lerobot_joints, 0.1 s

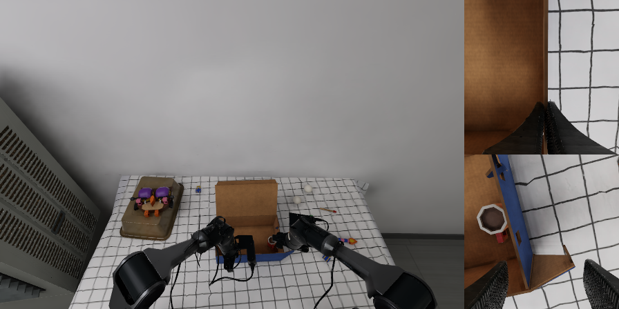R joints 34 86 -52 -10 54 48, 246 -166 111, 15 -3 -99, -15 -99 1, 59. L joints -44 97 -59 -11 49 49, 215 45 88, 1 -17 -99, -100 -6 -1, 3. Camera -67 48 936, 69 1 -73, 1 -100 0
{"right_j1.pos": 34.3, "right_j2.pos": 86.0, "right_j3.pos": -52.2, "right_j4.pos": -9.9, "right_j5.pos": 53.6, "right_j6.pos": 47.8, "right_grip.pos": 59, "left_j1.pos": -44.2, "left_j2.pos": 96.5, "left_j3.pos": -59.3, "left_j4.pos": -11.4, "left_j5.pos": 48.6, "left_j6.pos": 49.4, "left_grip.pos": 3}

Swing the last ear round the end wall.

{"right_j1.pos": 38.3, "right_j2.pos": 86.5, "right_j3.pos": -51.6, "right_j4.pos": -13.9, "right_j5.pos": 53.9, "right_j6.pos": 65.1, "right_grip.pos": 60, "left_j1.pos": -44.2, "left_j2.pos": 97.6, "left_j3.pos": -58.3, "left_j4.pos": -11.6, "left_j5.pos": 47.4, "left_j6.pos": 49.9, "left_grip.pos": 0}
